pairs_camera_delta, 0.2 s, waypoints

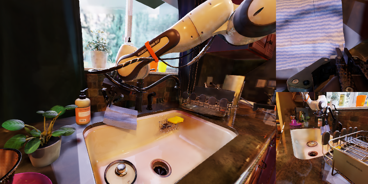R -170 73 650, -39 84 38, -92 -35 -16, 9. Camera 281, 7 -98 -20

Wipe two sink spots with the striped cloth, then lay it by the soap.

position x=-25 y=+13 z=+8 rotation rx=-0.1 ry=-0.2 rz=+0.5 grip=-8
